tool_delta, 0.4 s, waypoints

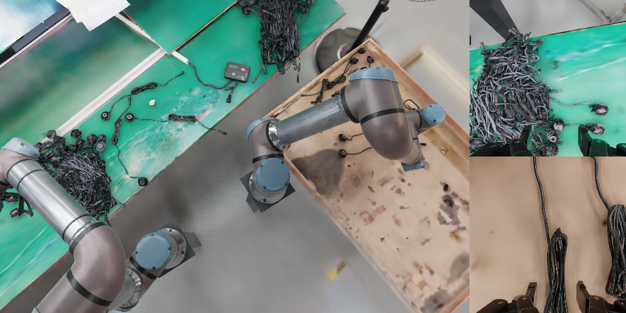R 711 1455 421, 0 100 0, -21 0 98, 49. L -721 1112 145, 0 100 -1, -85 0 -53, 56. Camera 1508, 0 97 23, 100 0 0

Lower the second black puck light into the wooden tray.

R519510417500500500499 L500500500500500500499
